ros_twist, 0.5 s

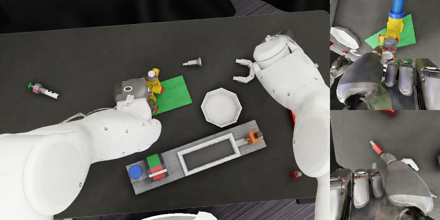R 589 -376 49, -17 -47 -87, -94 34 0, 25, tips -48 -81 198, -46 -114 197, -28 -76 99, -8 -78 92, 10 -84 81. L 515 33 71, 10 -16 -98, 91 41 2, 29, tips -44 81 199, -43 121 200, -19 77 101, 2 79 94, 19 86 84. Camera 241 7 956, 25 -2 -97, -10 -100 0

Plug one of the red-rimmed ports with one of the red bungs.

right_twist: {linear: {x: -0.020, y: -0.039, z: -0.049}, angular: {x: 0.01, y: 0.00, z: 0.00}}
right_gripper: {position: 0.025}
right_thumb: {thumb_x: 0.000, thumb_y: 0.000, thumb_z: 0.000}
right_index: {index_x: 0.000, index_y: 0.000, index_z: 0.000}
right_middle: {middle_x: 0.000, middle_y: 0.000, middle_z: 0.000}
right_ring: {ring_x: 0.000, ring_y: 0.000, ring_z: 0.000}
right_little: {little_x: 0.000, little_y: 0.000, little_z: 0.000}
left_twist: {linear: {x: 0.000, y: 0.000, z: 0.000}, angular: {x: 0.00, y: 0.00, z: 0.00}}
left_gripper: {position: 0.000}
left_thumb: {thumb_x: 0.000, thumb_y: 0.000, thumb_z: 0.000}
left_index: {index_x: 0.000, index_y: 0.000, index_z: 0.000}
left_middle: {middle_x: 0.000, middle_y: 0.000, middle_z: 0.000}
left_ring: {ring_x: 0.000, ring_y: 0.000, ring_z: 0.000}
left_little: {little_x: 0.000, little_y: 0.000, little_z: 0.000}
